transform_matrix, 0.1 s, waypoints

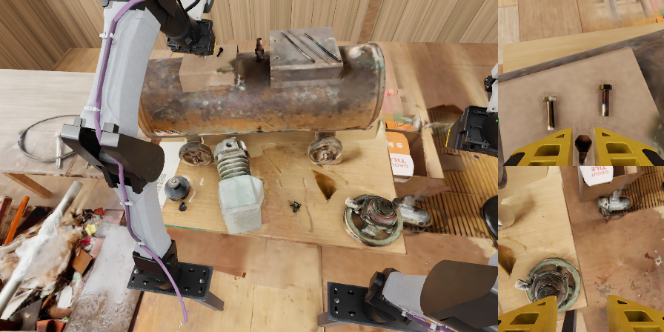R 254 -350 297, 43 -10 -90, -20 -98 1, 29. L 459 190 351, 64 -10 -76, -15 -99 1, 10. Camera -90 -20 694, 54 14 -83, 14 -99 -7
right matrix: 0.880 -0.201 0.430 0.254 -0.176 -0.980 -0.097 -0.350 0.441 0.010 -0.898 0.297; gripper: 0.029
left matrix: 0.751 -0.146 0.644 0.459 -0.106 -0.989 -0.101 0.190 0.652 0.008 -0.758 0.351; gripper: 0.010

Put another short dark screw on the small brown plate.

right matrix: 0.881 -0.191 0.433 0.254 -0.168 -0.982 -0.091 -0.350 0.443 0.007 -0.897 0.297
left matrix: 0.749 -0.129 0.650 0.474 -0.091 -0.992 -0.092 0.188 0.657 0.009 -0.754 0.341; gripper: 0.006
